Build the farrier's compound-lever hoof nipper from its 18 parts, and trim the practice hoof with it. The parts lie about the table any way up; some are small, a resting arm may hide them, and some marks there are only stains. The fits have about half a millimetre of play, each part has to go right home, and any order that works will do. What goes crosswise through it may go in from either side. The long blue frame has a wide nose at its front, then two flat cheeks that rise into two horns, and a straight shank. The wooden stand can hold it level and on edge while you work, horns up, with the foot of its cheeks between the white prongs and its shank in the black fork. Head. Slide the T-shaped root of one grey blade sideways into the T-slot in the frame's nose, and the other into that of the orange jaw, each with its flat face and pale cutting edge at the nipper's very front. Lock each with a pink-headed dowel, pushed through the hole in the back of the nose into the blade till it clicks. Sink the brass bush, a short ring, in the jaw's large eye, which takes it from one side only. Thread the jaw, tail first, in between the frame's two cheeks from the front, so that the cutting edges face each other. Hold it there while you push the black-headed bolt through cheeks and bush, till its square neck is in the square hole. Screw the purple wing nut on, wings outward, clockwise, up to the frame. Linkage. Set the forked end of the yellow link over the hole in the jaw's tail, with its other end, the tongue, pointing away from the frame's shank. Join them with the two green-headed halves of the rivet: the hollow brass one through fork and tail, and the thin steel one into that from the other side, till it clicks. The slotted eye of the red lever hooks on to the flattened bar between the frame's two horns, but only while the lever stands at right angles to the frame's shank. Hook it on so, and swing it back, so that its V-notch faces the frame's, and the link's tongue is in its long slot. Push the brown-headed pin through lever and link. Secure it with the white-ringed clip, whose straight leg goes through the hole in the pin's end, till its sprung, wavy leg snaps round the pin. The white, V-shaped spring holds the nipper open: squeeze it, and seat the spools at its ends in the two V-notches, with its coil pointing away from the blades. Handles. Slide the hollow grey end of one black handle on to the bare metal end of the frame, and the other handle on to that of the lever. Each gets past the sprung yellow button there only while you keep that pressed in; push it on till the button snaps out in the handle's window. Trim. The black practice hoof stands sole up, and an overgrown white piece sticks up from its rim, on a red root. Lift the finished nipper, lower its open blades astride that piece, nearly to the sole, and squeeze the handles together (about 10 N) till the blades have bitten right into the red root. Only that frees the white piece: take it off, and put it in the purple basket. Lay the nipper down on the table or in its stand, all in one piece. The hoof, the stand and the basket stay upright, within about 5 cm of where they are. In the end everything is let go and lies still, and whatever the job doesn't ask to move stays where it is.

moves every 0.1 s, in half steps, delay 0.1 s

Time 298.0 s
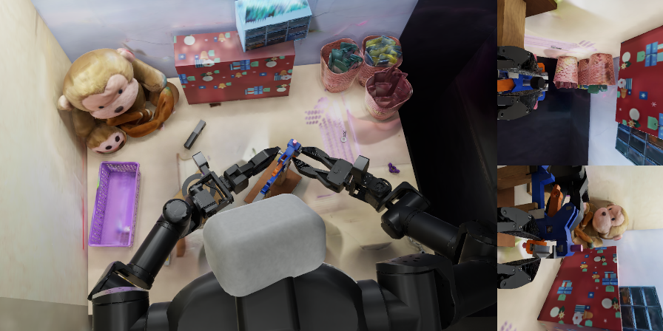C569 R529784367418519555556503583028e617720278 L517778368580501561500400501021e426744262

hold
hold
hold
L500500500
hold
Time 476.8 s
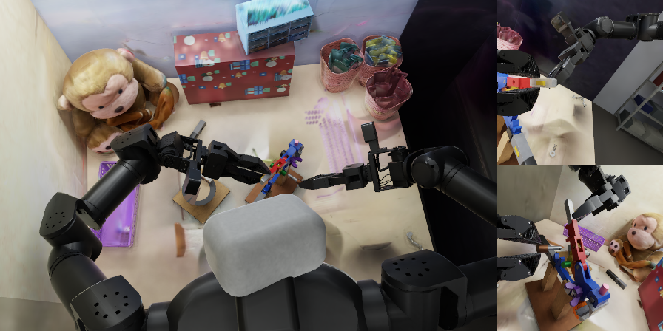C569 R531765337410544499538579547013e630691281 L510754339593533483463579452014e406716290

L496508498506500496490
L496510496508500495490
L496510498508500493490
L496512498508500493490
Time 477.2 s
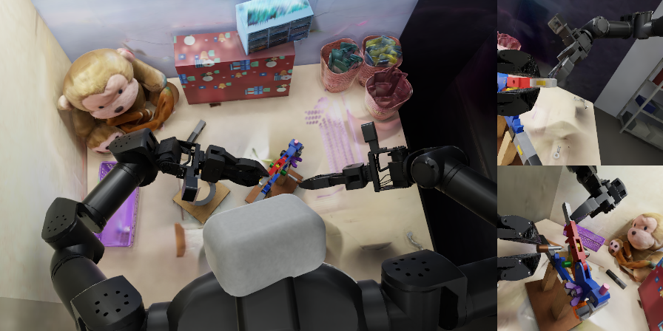C569 R531765337410544499538579547013e630691281 L509755339594530484466584457014e406718288

L496512498508498493490
L496508498506498494490
L498504500
hold
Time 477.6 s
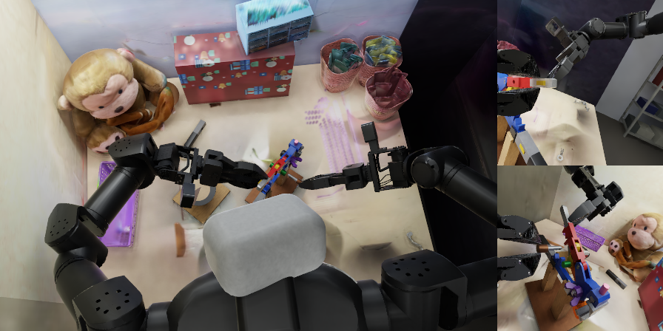C569 R531765337410544499538579547013e630691281 L509757338596526486470587461014e407720287

hold
hold
R494500506502498502490
R487500509
R485500511
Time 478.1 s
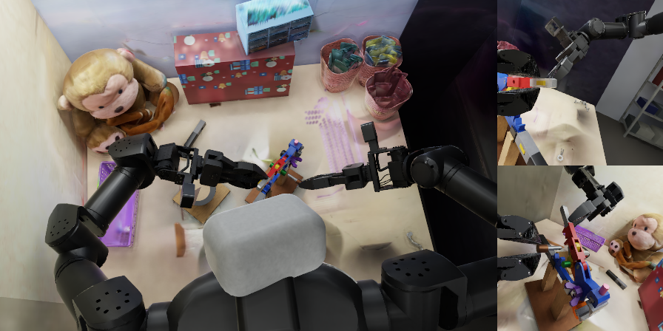C569 R530765337410544499538579548013e630691282 L509757338596526486471587461014e407721287

R489500511
R489500509502500502490
R489500509
R490502507
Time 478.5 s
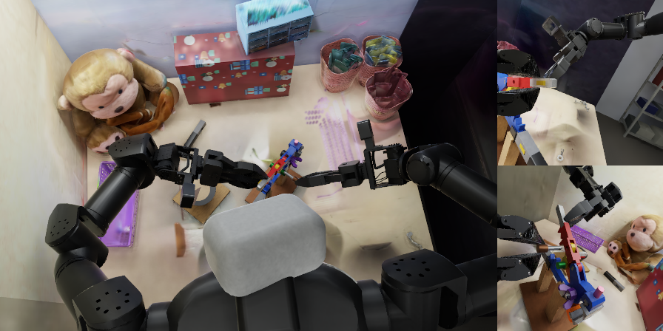C569 R528765339410543499537579549013e629693283 L509757338596526486471587461014e407721287

R492502507
R494500506
R498500504
hold
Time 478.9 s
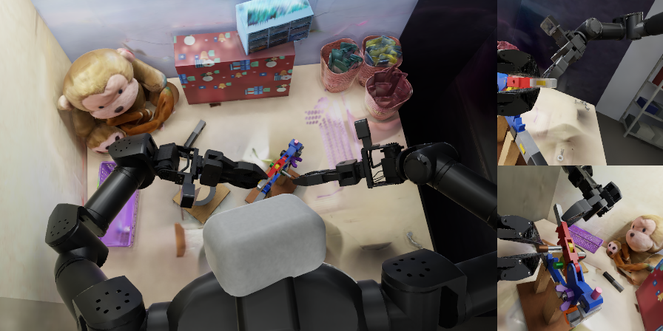C569 R526766339409543499536579549013e628694284 L509757338596526486470587461014e407721287

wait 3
R496500504502500504490
R492500505505500508490
R494502502
R496504498
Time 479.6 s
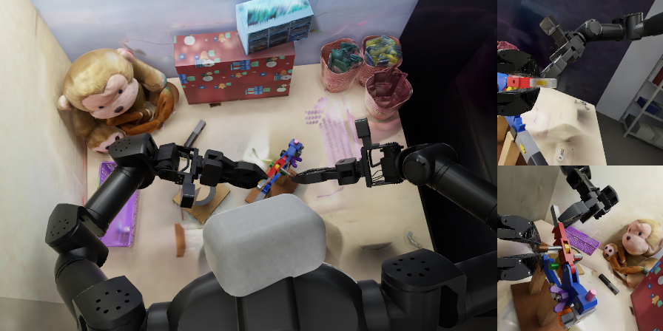C569 R526765341408540500534579551013e628695284 L509757338596526486470587461014e407721287

R496502500
R494502500
R500500500
R500500500
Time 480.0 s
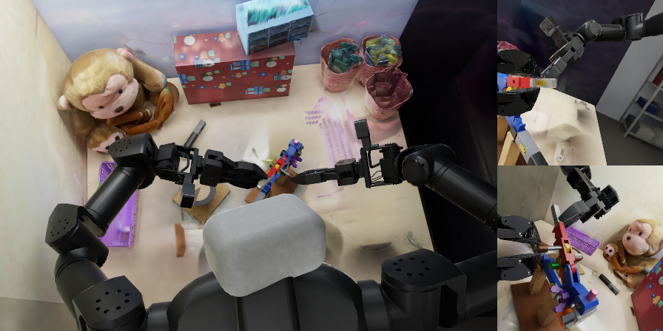C569 R525766341408539500534579551013e628695284 L509757338596526486470587461014e407721287

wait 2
R504500496
R508500495
R506500496
R502502494
R500502496
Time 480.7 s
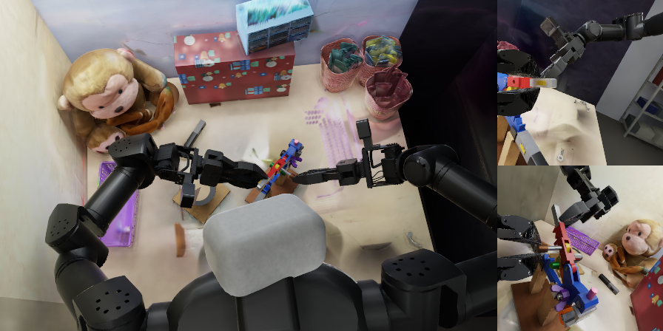C569 R526765341408539500534579551013e628695284 L509757338596526486470587461014e407721287

R500502496
R500502496
R500502496
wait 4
R498500500
R496500500500502498490
hold
hold
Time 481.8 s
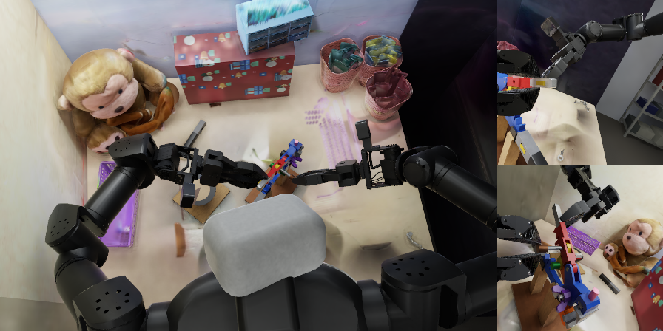C569 R526766340408540500534579551013e628695284 L509757338596526486470587461014e407721287

hold
hold
R498500502
R496502504
R496500502
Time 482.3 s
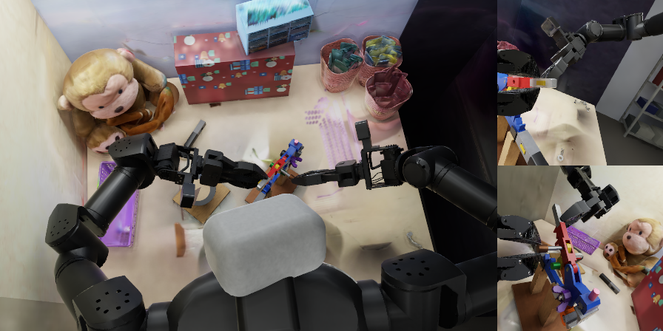C569 R526766340408540501535579551013e628695284 L509757338596526486470587461014e407721287

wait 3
R498500504
R496500506
R498500504
hold
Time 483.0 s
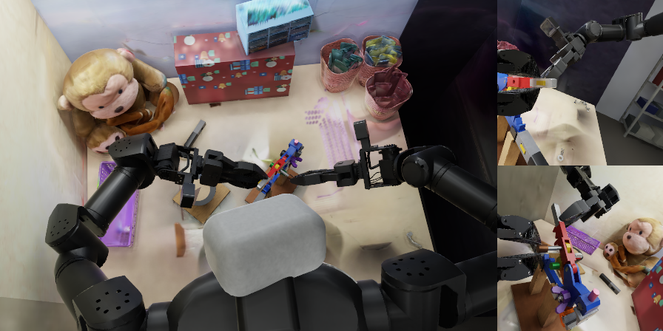C569 R525766340408540500535579550013e628695284 L509757338596526486470587461014e407721287

hold
hold
R498498504
R496498506
R496498504
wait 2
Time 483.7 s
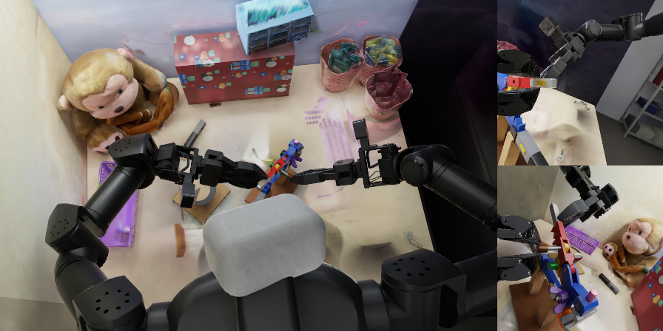C569 R524766341408540500535579550013e627696285 L509757338596526486470587461014e407721287

hold
R496500504
R494498506
R492498507
R494498506
R494498506
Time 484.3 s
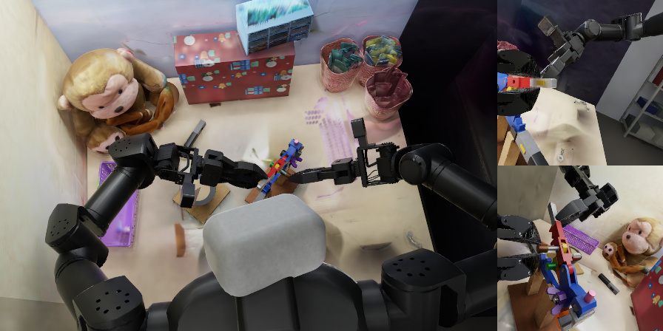C569 R523766342408540500535579550013e627696285 L509757338596526486470587461014e407721287

R493498508
R492498507
R494498506
R494498506
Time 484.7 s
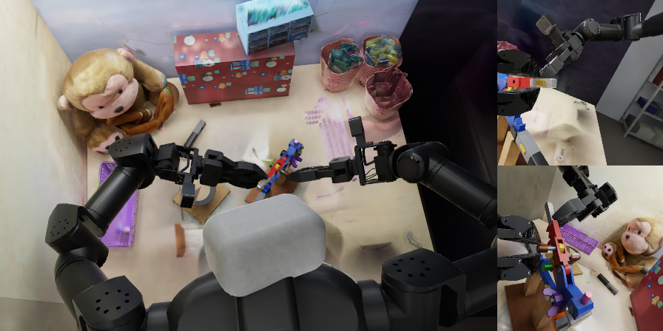C569 R522766343408540500535579550013e626697286 L509757338596526486470587461014e407721287

R492498507
R490498507
R493498508
R500500500
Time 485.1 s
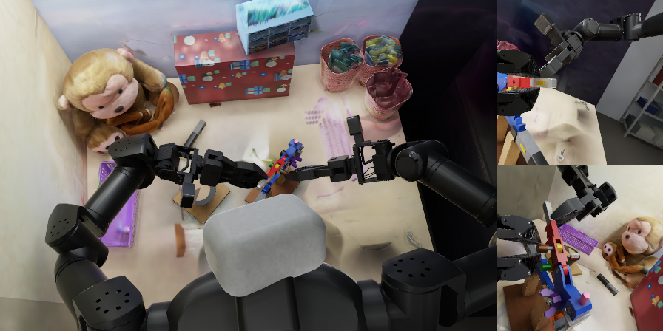C569 R521766343408540500535579550013e626697287 L509757338596526486470587461014e407721287

R500500500
R500498500
R502498498
hold
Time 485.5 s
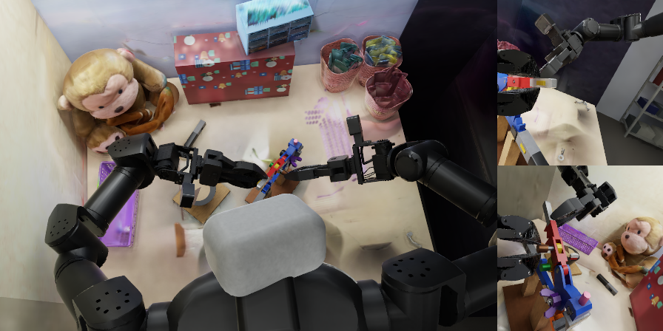C569 R521766343408540500535579550013e626698287 L509757338596526487470587461014e407721287

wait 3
R500500500
R496502502
R492500503
R492500505
R500500500
hold
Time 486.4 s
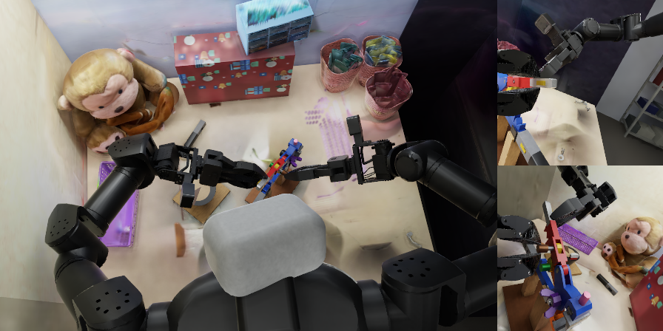C569 R521766343408540500535579550013e626698287 L509757338596526487470587461014e407721287

hold
hold
hold
L500500500500500500514
hold
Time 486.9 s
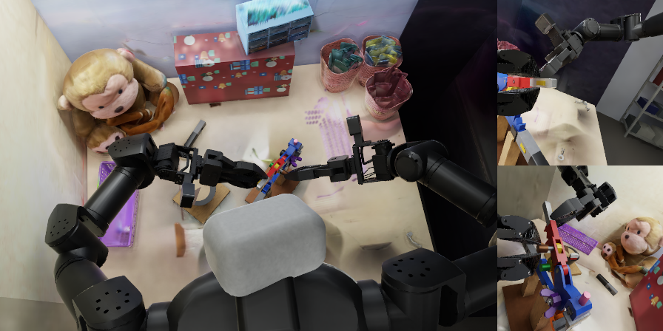C569 R521766343408540500535579550013e626698287 L509757338595526486470587461014e407721287

hold
L500494502500500500494
L500494502500500500490
L500496502500500498492
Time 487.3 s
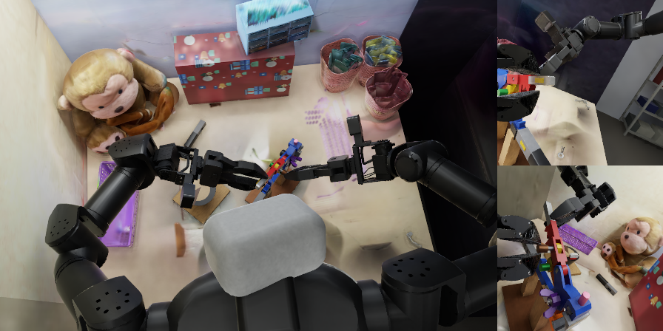C569 R521766343408540501535579551013e626698287 L509758338595527486469587461022e407721287

hold
hold
hold
hold
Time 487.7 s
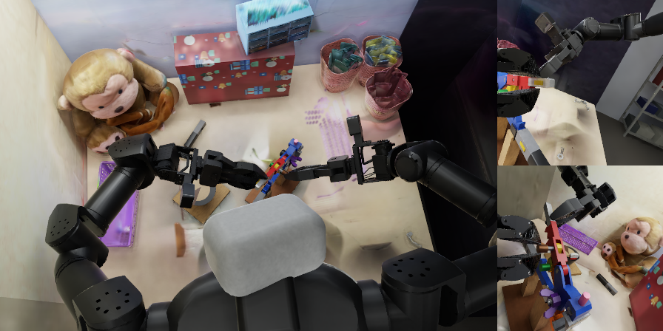C569 R521766343408540501535579550013e626698287 L508758338595527486470587461017e407721287

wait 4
R496500504
R492500505
R492500507
R491498509
R489498509
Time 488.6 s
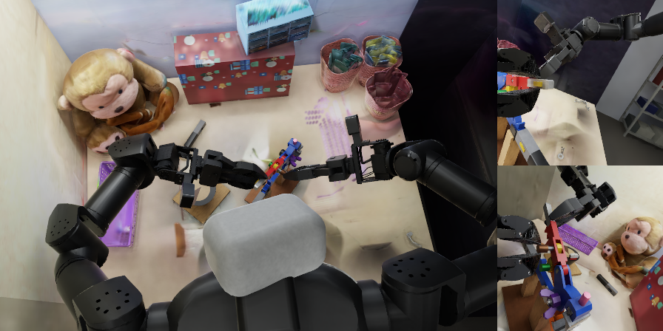C569 R520766344408540500535579550013e625698288 L508758338595527486470587461016e407721287

R500500500
R500500500
hold
hold
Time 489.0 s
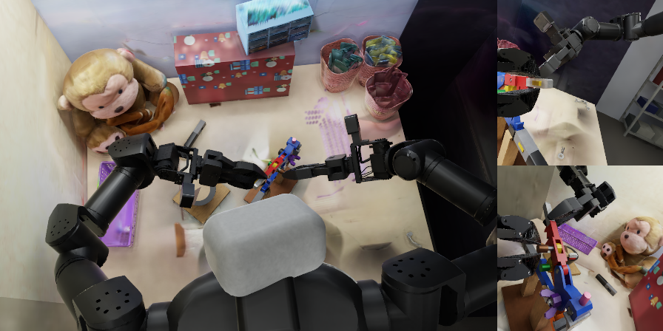C569 R520766344408540501535579550013e625698288 L508758338595527486470587461016e408721287

hold
R496500504
R492500505
R492500505
R494500504
hold
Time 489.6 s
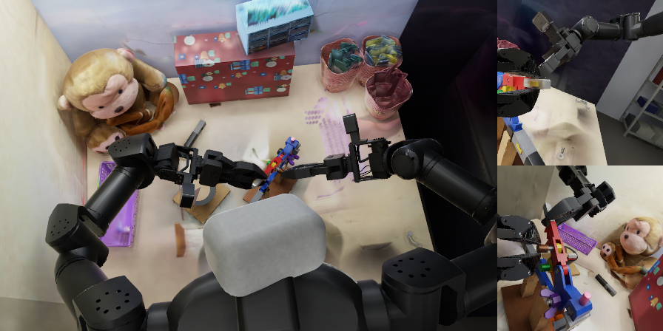C569 R519766345408540500535579550013e624699288 L508758338595527486470587461016e408721287

hold
hold
R500500502
R502498500
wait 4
R498498504
R496496506
R493494508
R492494507
R500500500
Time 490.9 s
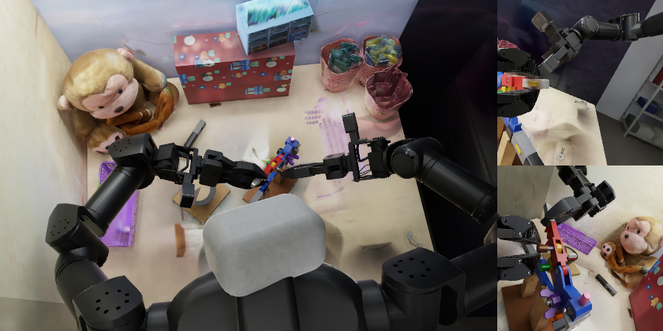C569 R518766345409541500535579550013e624699289 L508758338595526486470587461016e408721287

R500500500
hold
hold
hold
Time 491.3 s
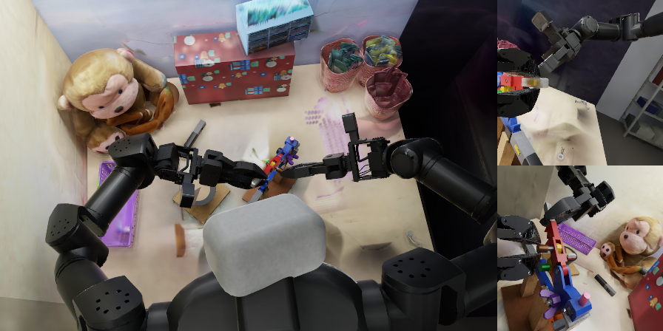C569 R518766345408540500535579550013e624699289 L508758338595526486470587461016e408721287

R496500504
R492498505
R492498505
R492496507500500498490
R490496507
R490494507
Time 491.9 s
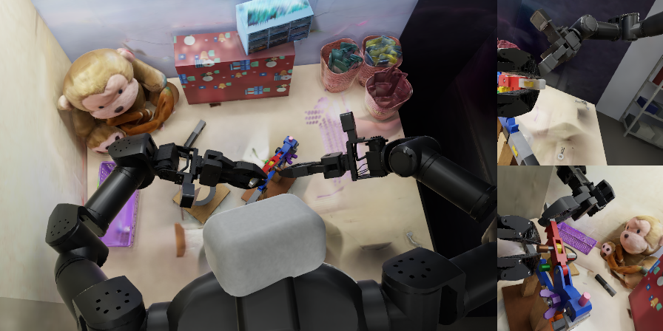C569 R517766346409541500536579550013e624699290 L508758338595527486470587461016e408721287

R494496506
R498496504
R498496504
R498496504
R498496504
R498496504
R498496504
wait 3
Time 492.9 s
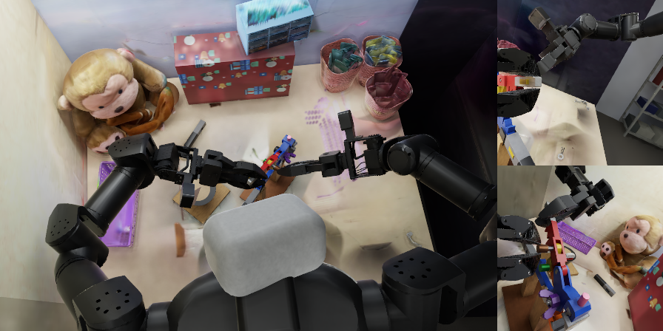C569 R516765346409541500536579550013e623700290 L508758338595527486470587461016e408721287

hold
R500498500500500500514
R500498500500500500508
R500500500500500500505
R503510492
R503510492
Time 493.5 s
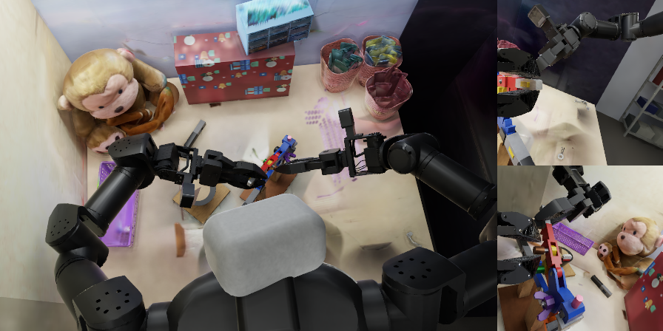C569 R516764348409540501535579551020e623699291 L508758338595527486470587461016e408721287

R502508494
R502506496
R502504498
hold
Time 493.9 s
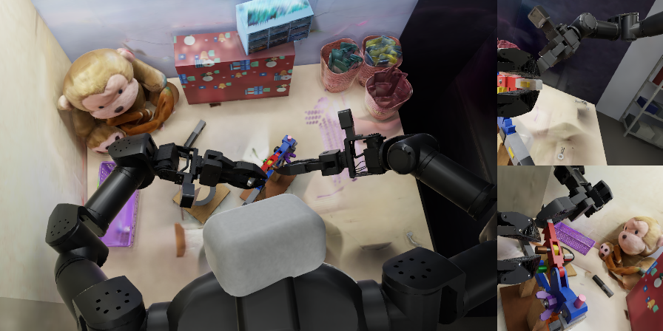C569 R516764347409541501535579551020e623700291 L508758338595527486470587461016e408721287

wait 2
R498502502
R496502504
R496502504500500500495
R500500502500502500495
R500500502500502500494
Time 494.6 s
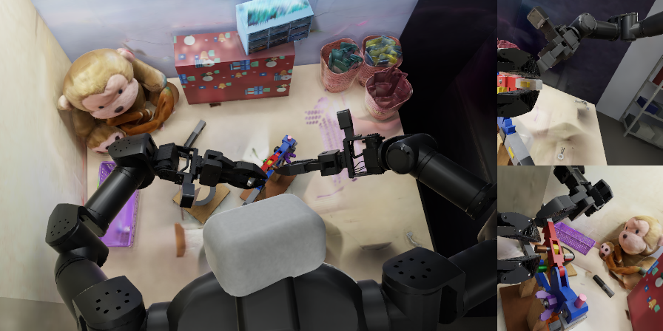C569 R515765347409541500535579550018e622700291 L508758338595527486470587461016e408721287

R500498502500500500494
R500498502500500500494
R500498502500500500495
R500498502500500500495
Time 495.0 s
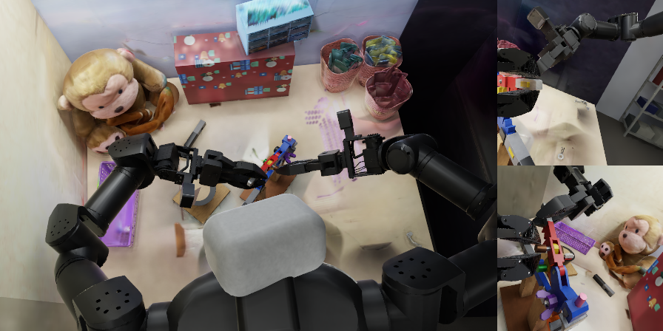C569 R515765347409541500536579550014e622700291 L508758338595527486470587461016e408721287

R500498502500500500495
R500498502500500500507
R500500500
hold
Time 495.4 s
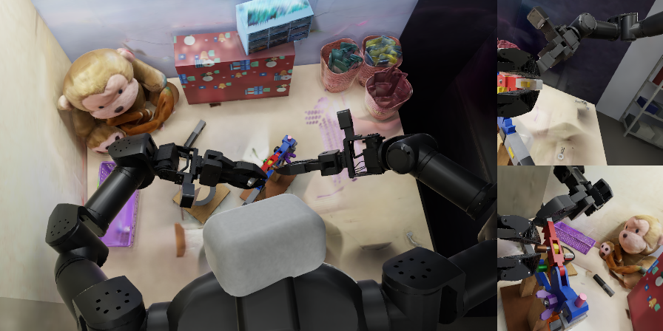C569 R515765347409541500536579550014e622700291 L508758338595527486470587461016e408721287

hold
R496500504
R492500505
R494500504
R496500504
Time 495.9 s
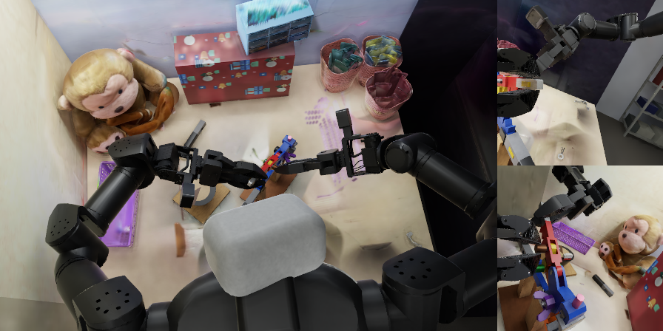C569 R514765348409541500536579550014e622701292 L508758338595527486470587461016e408721287

R494500506
R496500504
hold
hold
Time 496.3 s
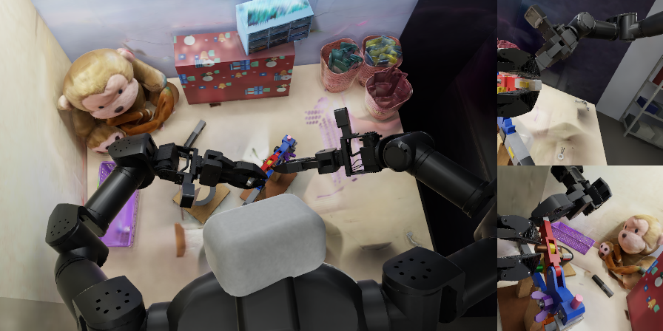C569 R514765348409541500536579550014e621701292 L508758338595527486470587461016e408721287

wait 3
R500500500500500500490 L500500500500500500515
L500500500500500500515
L500500500500500500512
L500500500500500500505
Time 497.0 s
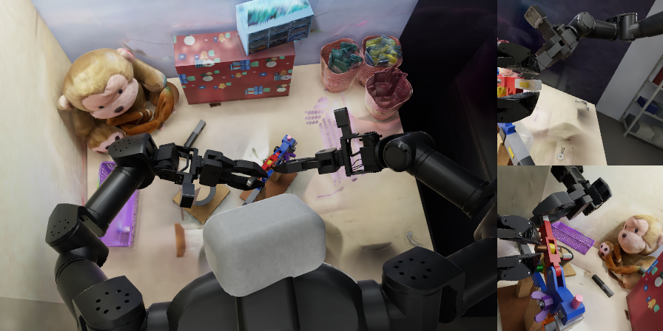C569 R514765348409541500536579550013e621701292 L508758338595527486470587461028e408721287

hold
hold
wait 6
L478492503
L454486505
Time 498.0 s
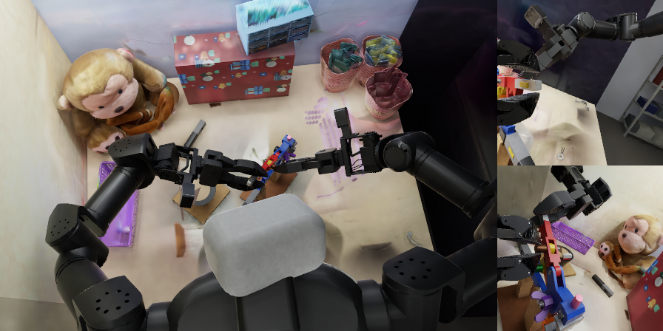C569 R514765348409541500536579550013e621701292 L508757338595526486470587461031e407720287

L437486512
L435488512
L433484510
L427482509
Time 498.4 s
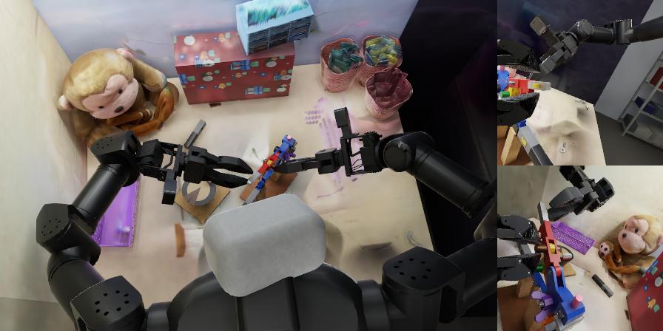C569 R514765348409541500536579550013e621701292 L497754339596526486471587461031e404717287

L425482509
L451490507
L481494481490504497500
L497494452479512491500
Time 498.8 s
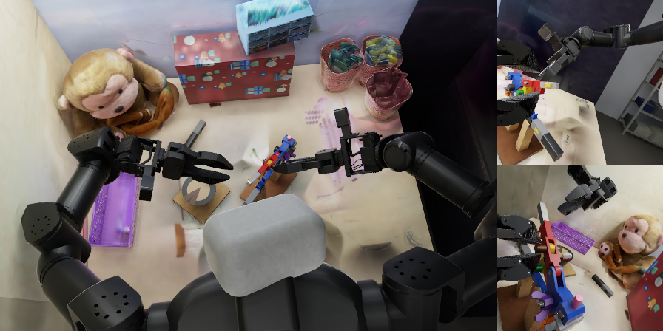C569 R514765348409541500536579550013e621701292 L486750340596525485471587460031e401713287

L520506443478512493500
L545512449482508497500
L559502448484508495500
L536500464488506495500
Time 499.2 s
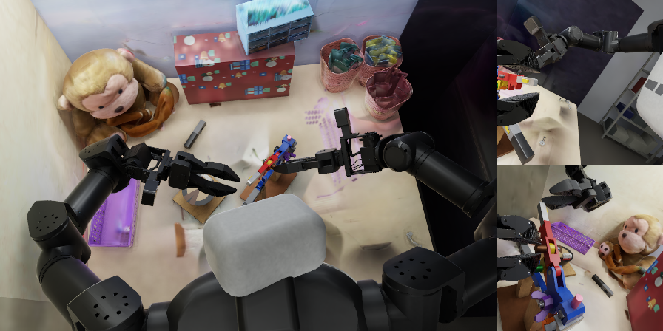C569 R514765348409541500536579550013e621701292 L492749330596518476473583451031e401714287

L538500466490504495500
L551500461488504497500
L559498448486506497500
L536496466490504497500
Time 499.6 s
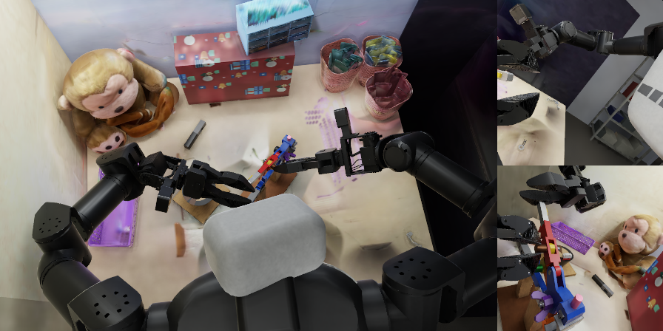C569 R514765348409541500536579550013e621701292 L501749323595513472473579445031e401716285

L534502464488504497500
L547504459484502499500
L558506446480506499500
L537502462488504497500
